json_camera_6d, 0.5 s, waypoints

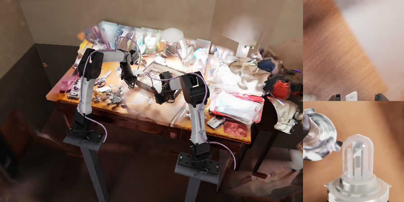R 45 -1 1446, -32 35 88, 79 -42 45, 21. L -125 -94 1494, 15 66 74, 53 58 -63, 21. Camera 1038, 0 -73 -68
{"right": {"position": [0.045, -0.001, 1.446], "rotation": [-0.528, -0.838, 0.140, 0.788, -0.421, 0.450], "gripper": 0.021}, "left": {"position": [-0.125, -0.094, 1.494], "rotation": [0.836, -0.484, 0.259, 0.527, 0.575, -0.625], "gripper": 0.021}}

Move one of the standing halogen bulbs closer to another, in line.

{"right": {"position": [0.082, 0.010, 1.437], "rotation": [-0.457, -0.862, 0.219, 0.847, -0.346, 0.405], "gripper": 0.014}, "left": {"position": [-0.121, -0.093, 1.485], "rotation": [0.905, -0.382, 0.185, 0.407, 0.658, -0.633], "gripper": 0.015}}
